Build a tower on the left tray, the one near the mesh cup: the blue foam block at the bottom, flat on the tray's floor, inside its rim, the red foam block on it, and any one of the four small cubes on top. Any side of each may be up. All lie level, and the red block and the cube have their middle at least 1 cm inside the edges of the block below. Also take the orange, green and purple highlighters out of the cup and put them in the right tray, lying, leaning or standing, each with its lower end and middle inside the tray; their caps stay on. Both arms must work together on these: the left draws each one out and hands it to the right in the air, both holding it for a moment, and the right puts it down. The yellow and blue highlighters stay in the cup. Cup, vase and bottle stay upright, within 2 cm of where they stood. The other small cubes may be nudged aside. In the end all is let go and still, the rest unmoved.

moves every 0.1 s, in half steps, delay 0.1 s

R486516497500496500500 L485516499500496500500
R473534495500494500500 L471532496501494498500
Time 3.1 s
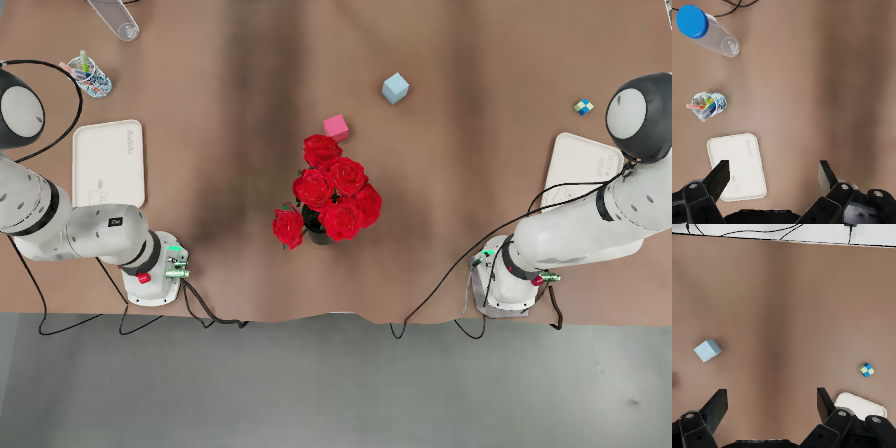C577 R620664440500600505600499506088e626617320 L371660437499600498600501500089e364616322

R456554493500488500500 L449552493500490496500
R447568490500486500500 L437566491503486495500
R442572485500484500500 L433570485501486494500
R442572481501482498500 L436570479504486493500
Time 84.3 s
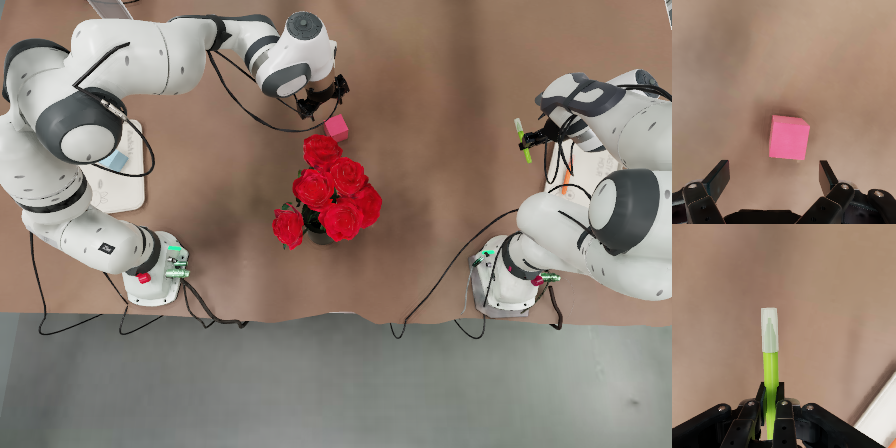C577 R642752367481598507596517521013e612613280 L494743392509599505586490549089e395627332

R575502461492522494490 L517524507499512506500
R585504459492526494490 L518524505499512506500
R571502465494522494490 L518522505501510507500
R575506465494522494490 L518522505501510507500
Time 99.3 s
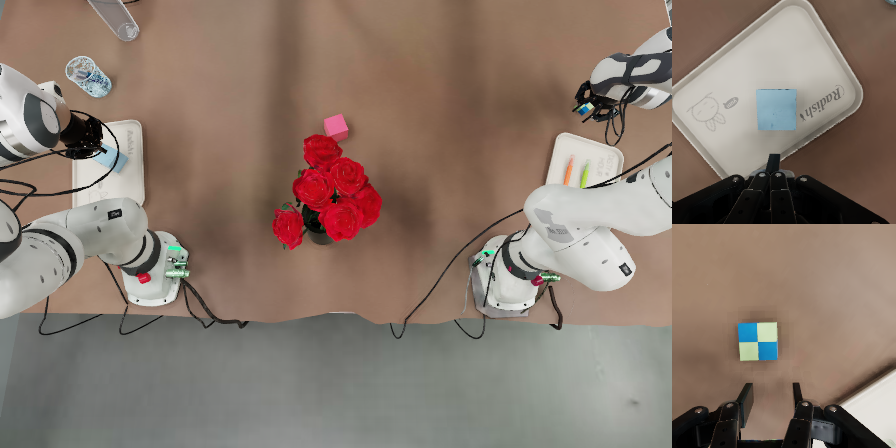C577 R699772404500600500557500418044e663628323 L332746365502600501545498589000e367614271

L474490511497502505500
L474490511497502505500
L474490511
L479492509
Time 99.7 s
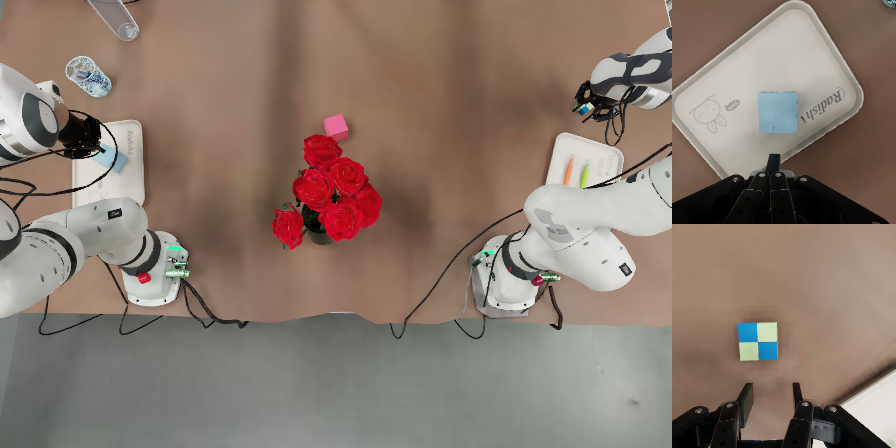C577 R699772404500600500557500418044e663628323 L330745366501600501546498589000e367614272

L485496508
L494498503
hold
hold
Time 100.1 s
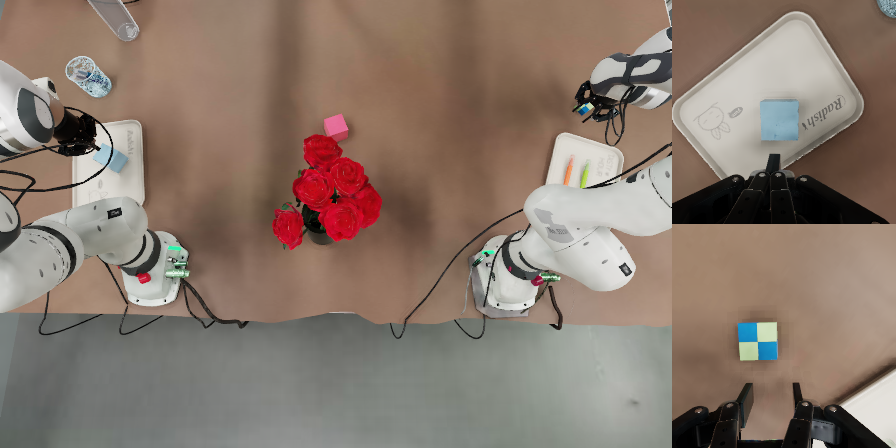C577 R699772404500600500557500418044e663628323 L328744367500600500546500589000e367614274

hold
hold
hold
hold
R500506504 L528500503500502500540
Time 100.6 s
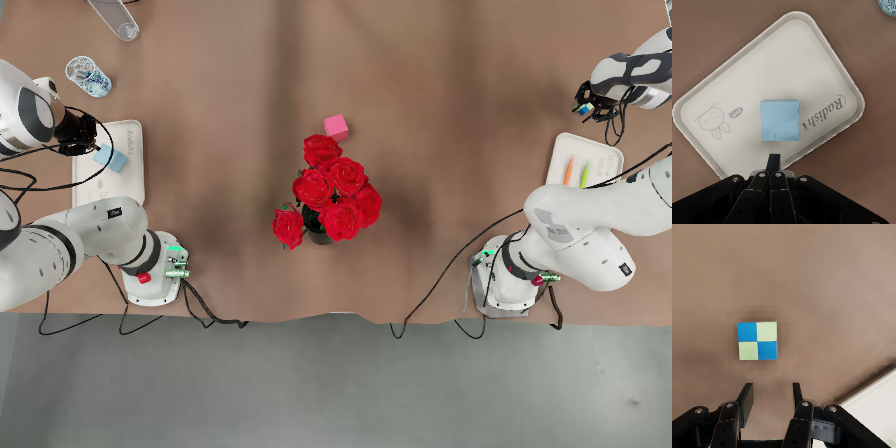C577 R699772404500600500557500418044e663628323 L328744367500600500546500589000e367613274

R501514512 L555502507500506500540
R502520513 L582502512501510498540
R502526513 L605502515504510497540
R505530512 L609502513504508497540
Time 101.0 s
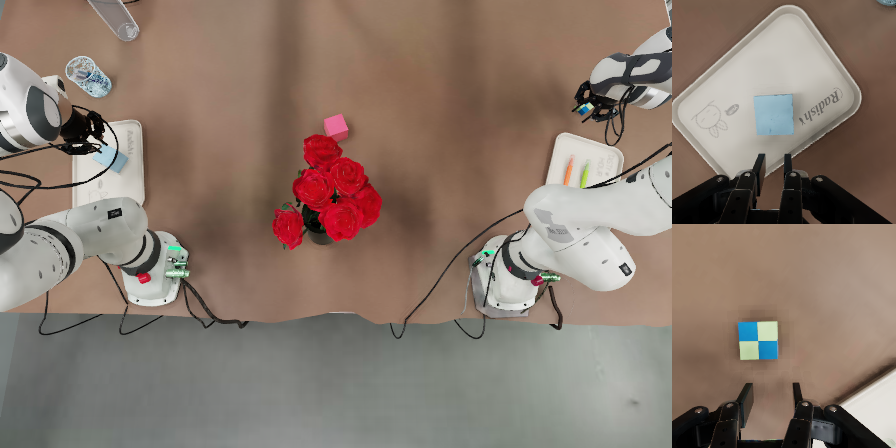C577 R699773404500600500558500418044e663628324 L335745368498600498551502586032e368614274

R507532513 L612502512505508496540
R509532514 L614502511505508496540
R509532516 L616502512503508495538
R509528516 L593502509503506495529
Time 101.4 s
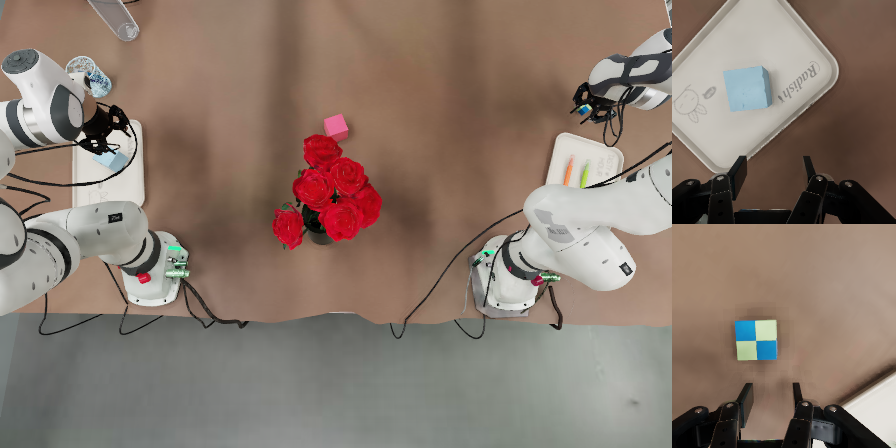C577 R699775404499600499557500418044e664629325 L349745371498600498557503582069e368614273

R511526517 L593502509503506495520
R515522519 L597502509503506495511
R516522520 L610504511503508495500
R515520519 L593504509503504495500
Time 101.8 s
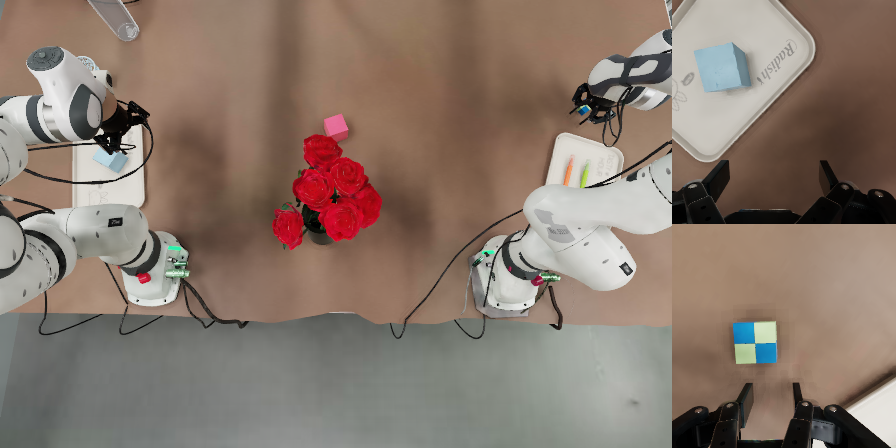C577 R699776404499600499557500418044e665630325 L360745372498600499562502578089e367614273

R515520519 L595504512503506495500
R515520519 L597504518503506495500
R516520520 L609504522503508495500
R515518519 L593506520503504495500
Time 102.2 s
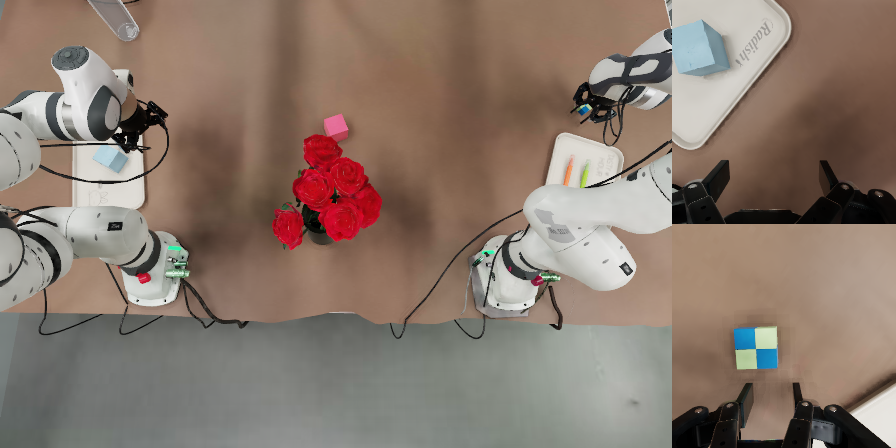C577 R700776405499600499557500418044e665630326 L372745373497600499567503574089e367614273

R517518518 L597508522503504495500
R519518519 L600510524503506495500
R519518519 L611510525503508495500
R518518517 L595510521502504492500
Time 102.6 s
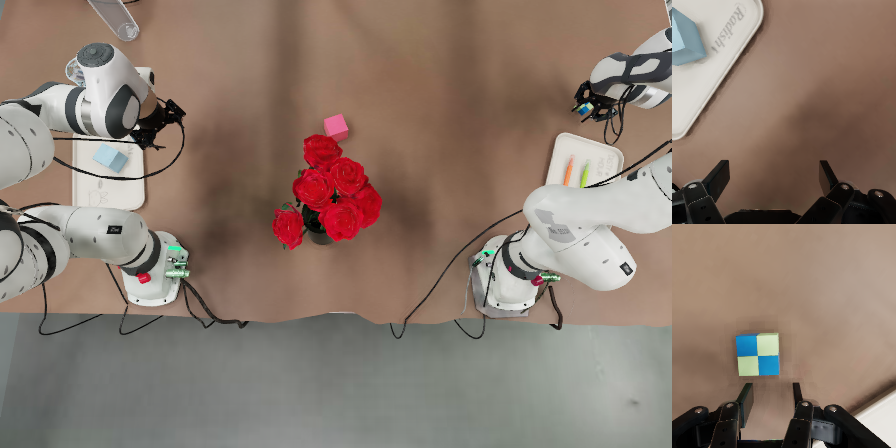C577 R702776407499600500556501417044e666631326 L383745374497600499571503570089e367613277

R517520516 L599510523502504492500
R518520514 L601510522502506492500
R518518514 L612510524501508494500
R516518513 L596510520501504494500
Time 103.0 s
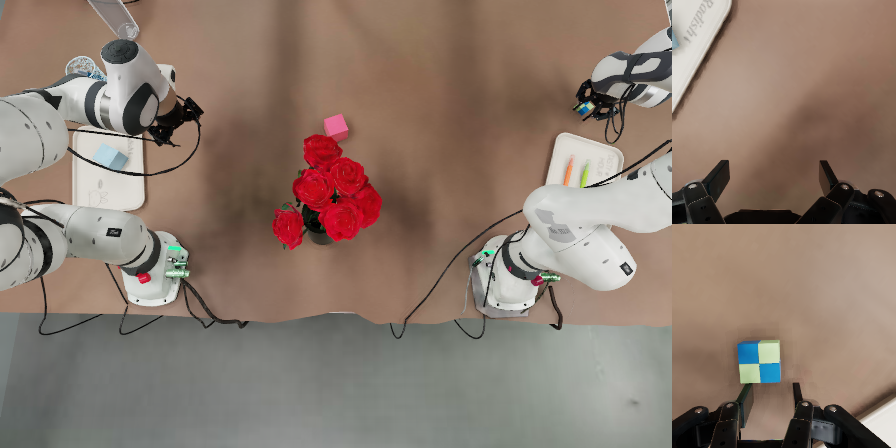C577 R703776408499600500556501417044e667632327 L395745376497600499575503566089e368612282

R514518512 L601512520501504494500
R514518512 L604514522502504492500
R515518510 L615512523502506492500
R513518509 L596512520501504494500
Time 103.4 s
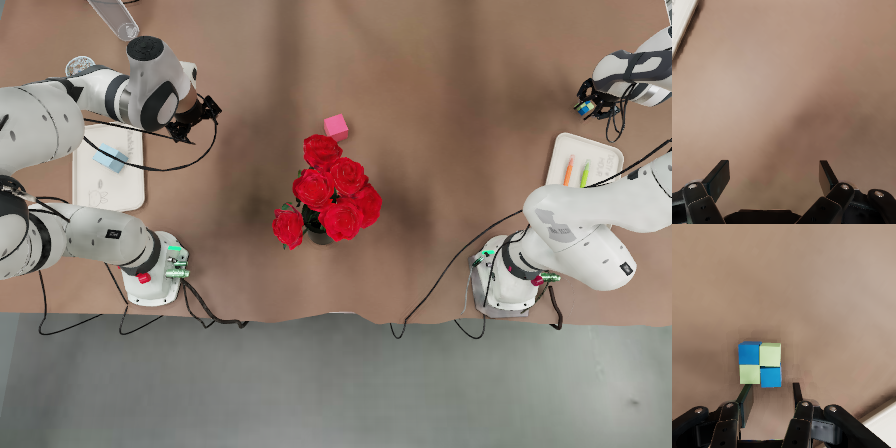C577 R704776408499600500556501417044e667632327 L407746378497600500579503562089e370611288

R513518509 L599512519501506494500
R513518509 L601514520501506494500
R513518509499494497500 L610514523501508494500
R511518508499494497500 L592512519502506496500
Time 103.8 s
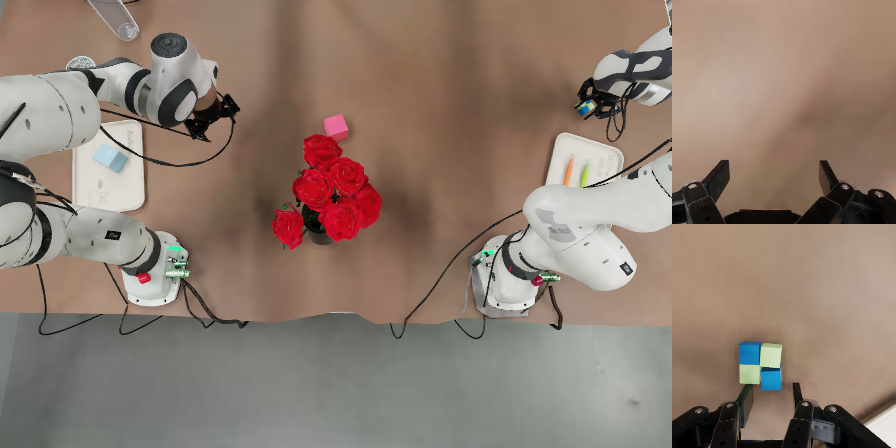C577 R704776409499600500556501417044e667633327 L419746380498600499582502558089e372611295

R511518508498494499500 L595514521502506496500
R510518507 L597514522502506496500
R511518506 L608514524502508496500
R511518506 L592514519500506496500
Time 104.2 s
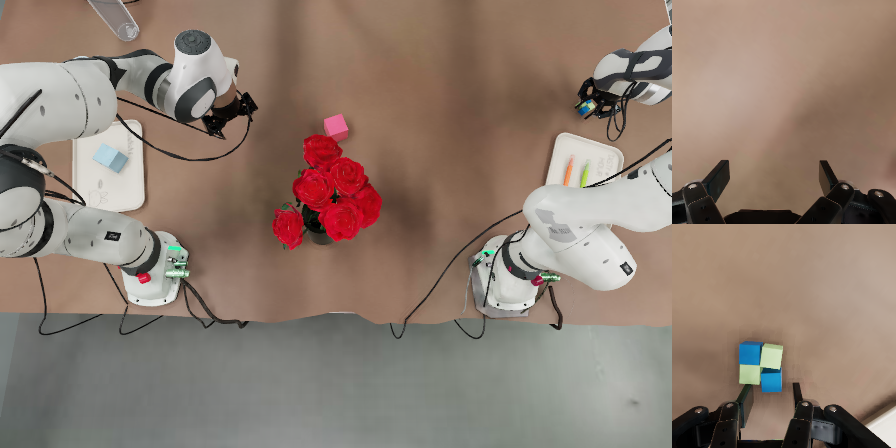C577 R705776409499600500556500417044e668633328 L431746382498600500585502553089e375612302

R507514504 L594514519500506496500
R504506505 L597516518499508497500
L608514519499508497500
R499496502 L591514512499506497500
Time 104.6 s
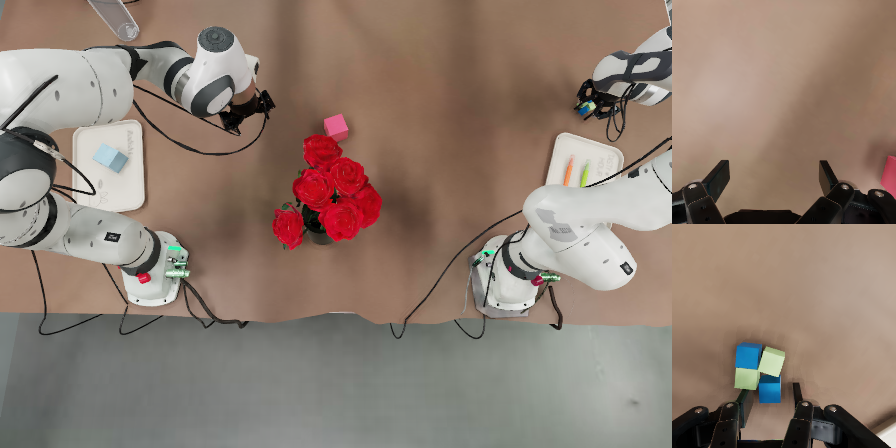C577 R706779410499600500558500418044e669635329 L443747385499600501588500548089e378614310

R498494499501500498460 L594516511498506499500
R497496496501500498460 L593516513498508499500
R499496497501500498460 L603514514497508501500
R500496496501502498469 L587514510496506500500
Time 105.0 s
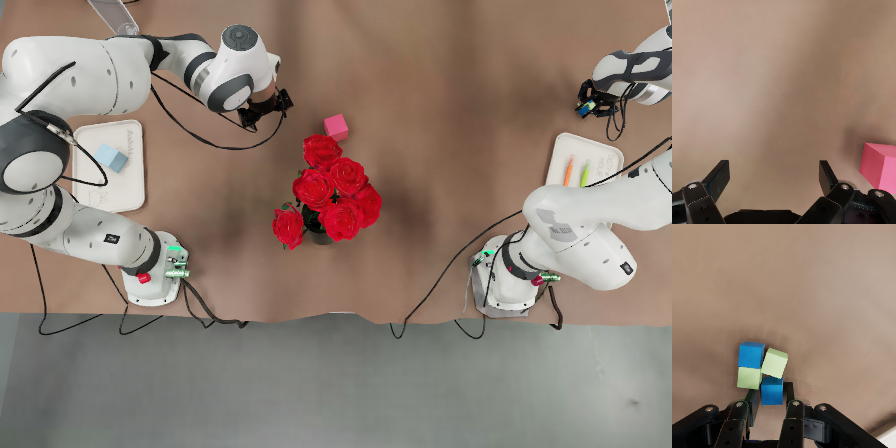C577 R706779410499600500558500419020e669635329 L455747387500600502591500542089e381616317

R500496496500502500479 L592516511496506500500
R500496496500502500480 L595518512496506498500
R497494496500502500480 L603518514498508499500
R497496496 L587518510497506501500
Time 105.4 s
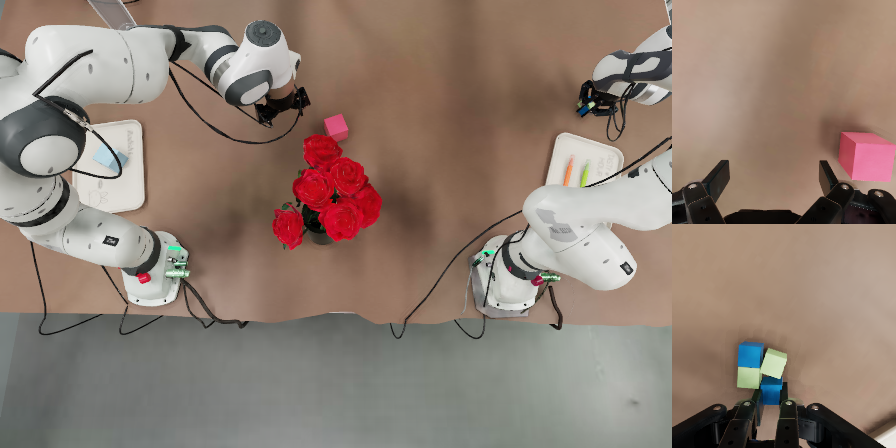C577 R706779410500600500558500419020e669635329 L467747389500600501593499537089e385620324

R497494496 L592518511497506501500
R496496498 L595518512497508501500
R495496497 L605518515497508501500
R495498497 L586520512497506501500
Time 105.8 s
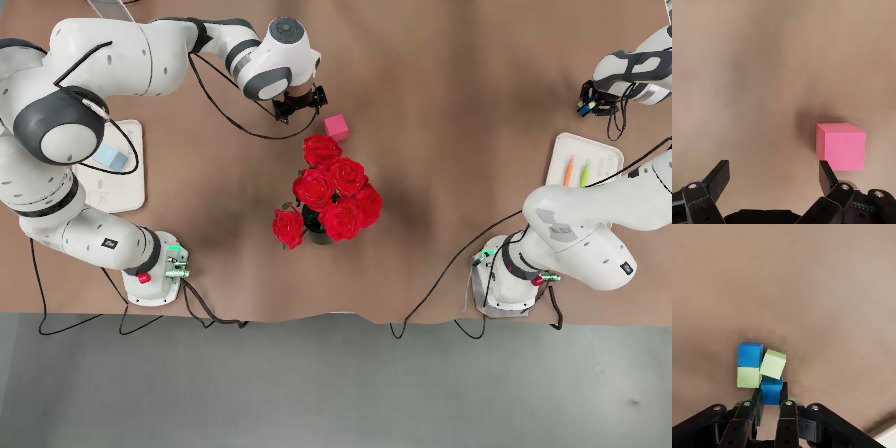C577 R706778410500600500558500418020e669635329 L479747390500600501595500531089e390625331

R495498497 L586522512497506501500
R496500498 L580524511497506501500
L578522512
L571522511499504502500
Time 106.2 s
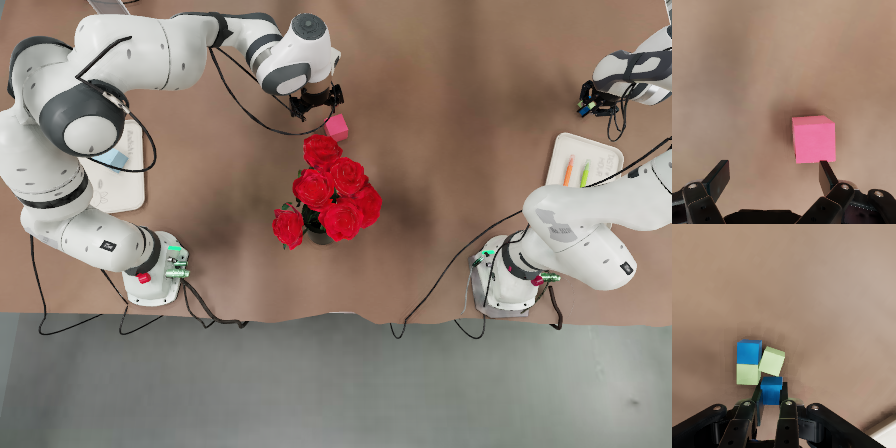C577 R706778410500600499558500418020e669634329 L489747392500600500596500527089e395630336

L553522508
L544522507
L537522506499500502500
L536520505
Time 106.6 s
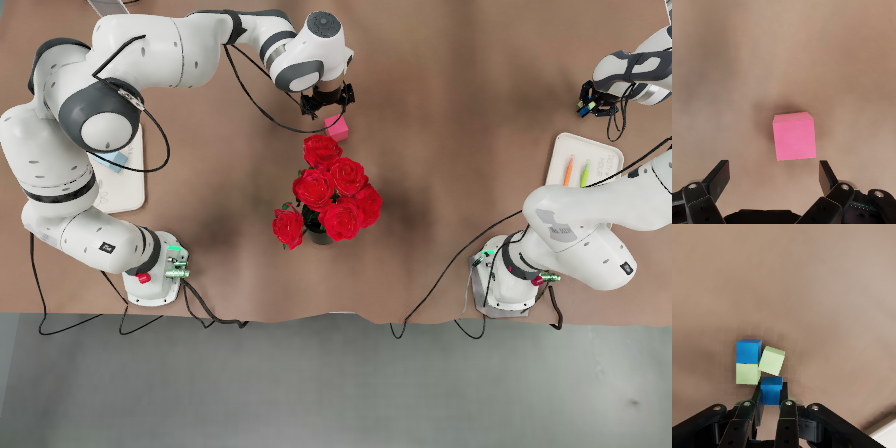C577 R706778410500600499557500418020e669634329 L495748393500600500597500525089e398633338

L534520504501500503500
L532520504501502503500
L532522504
L532522504
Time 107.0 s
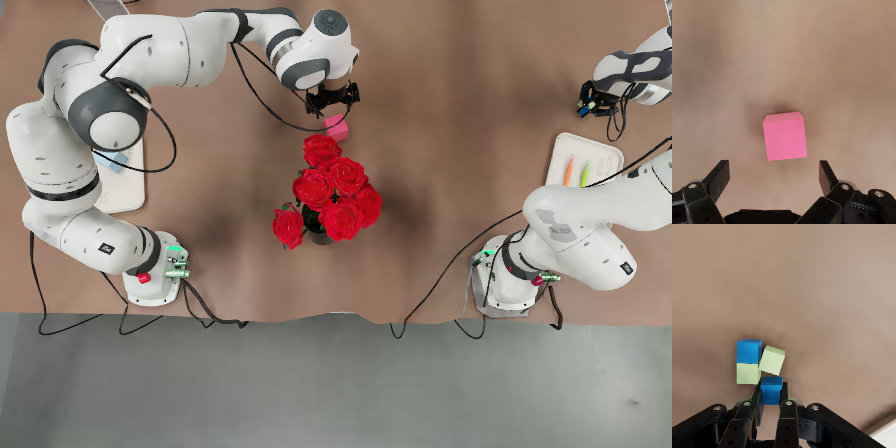C577 R706778410500600500557500418020e669634329 L499747393500600500597500523089e400636340

L528522503
L521522502
L515522501
L512520499
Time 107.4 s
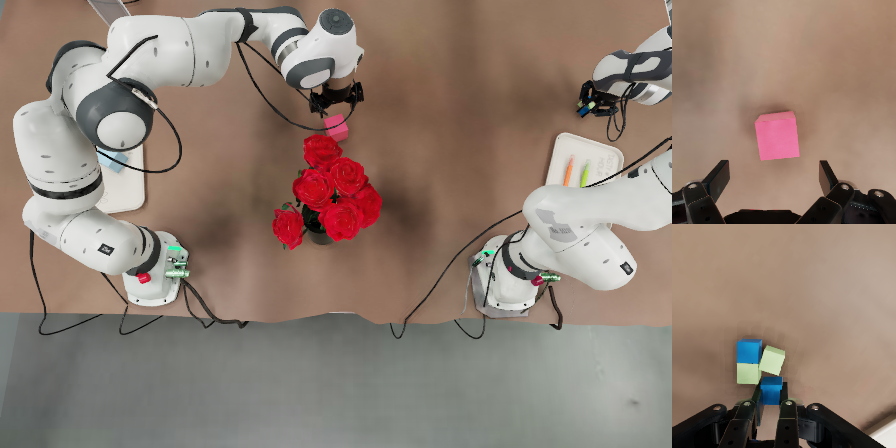C577 R706778410500600500557500418020e669634329 L501748394500600499597500523089e402637340

L510520498
L508518498
L506512497
L503506499
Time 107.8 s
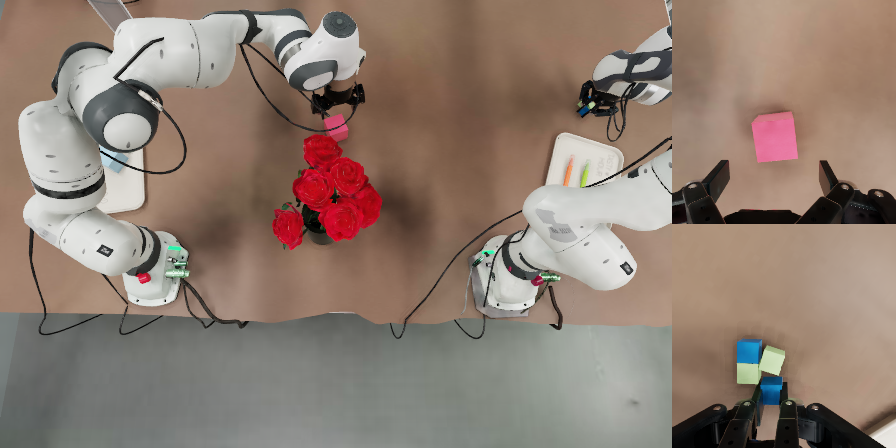C577 R706778410500600500557500418020e669634329 L502750393499600500597501523089e403638341

hold
L498496504
L499496502
hold
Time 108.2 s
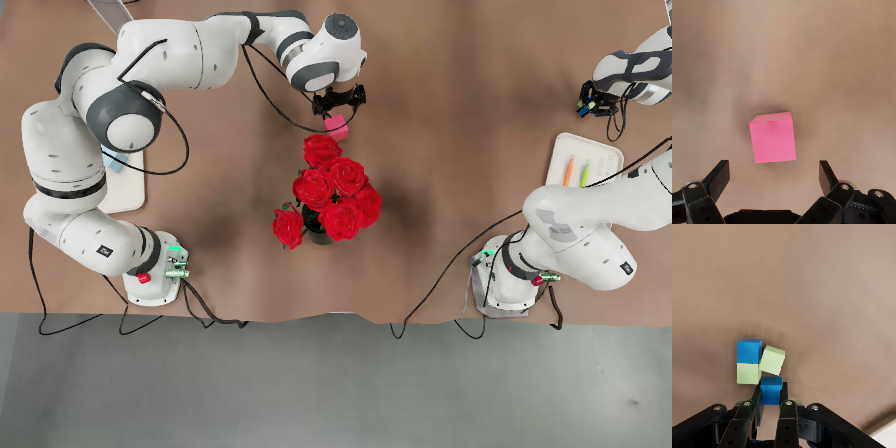C577 R706778410500600500557500418020e669634329 L502750394499600500597501524089e404639341

hold
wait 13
L493518501500494500500
L488538501500488500500
L486566504500482500500
